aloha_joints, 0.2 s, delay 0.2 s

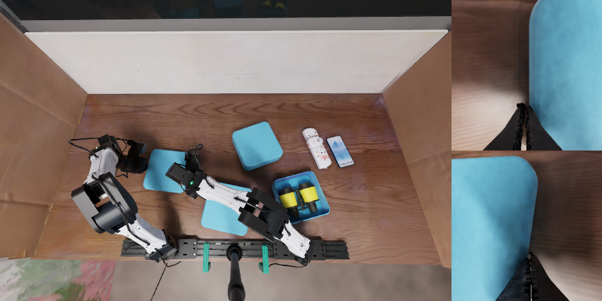R joints 61 130 97 -27 16 56, 308 199 43, 47 26 -85, 7 -96 -26, 0. L joints 31 114 78 -54 18 38, 331 399 42, 15 -24 -96, -14 -97 22, 0. Camera 65 28 898, 38 1 -93, 0 -100 -1
[0.532, 1.985, 1.354, -0.946, 0.310, 0.664, 0.00, 1.070, 2.272, 1.686, -0.476, 0.273, 0.982, 0.00]

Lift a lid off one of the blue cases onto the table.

[0.521, 2.002, 1.355, -0.960, 0.401, 0.671, 0.00, 1.085, 2.293, 1.756, -0.453, 0.254, 0.974, 0.00]
